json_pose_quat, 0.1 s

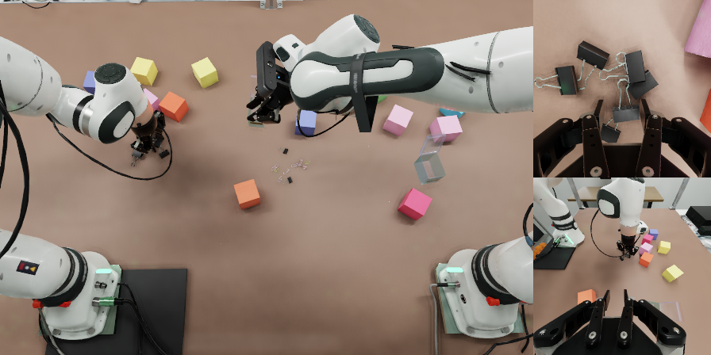R 381 60 243, -3 64 -77, 100 4 0, 33. L 409 374 11, -1 0 -100, 90 -44 -1, 46. Camera -95 17 1036, 35 1 -94, 0 -100 -1
{"right": {"position": [0.381, 0.060, 0.243], "rotation": [0.247, -0.650, -0.679, -0.234], "gripper": 0.033}, "left": {"position": [0.409, 0.374, 0.011], "rotation": [0.002, -0.849, -0.529, 0.004], "gripper": 0.046}}

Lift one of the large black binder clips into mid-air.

{"right": {"rotation": [0.247, -0.650, -0.680, -0.234]}, "left": {"position": [0.411, 0.373, 0.006], "rotation": [0.000, -0.850, -0.527, 0.001], "gripper": 0.045}}
